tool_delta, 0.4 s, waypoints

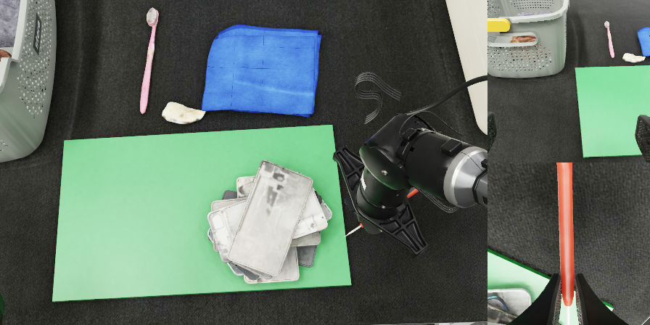R 149 796 253, 3 100 -1, 55 -3 -84, 11. L -328 610 106, 1 50 87, 100 1 -1, 107. Camera 854, -3 92 39, 100 3 0

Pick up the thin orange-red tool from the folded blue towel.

R464532527500499518489
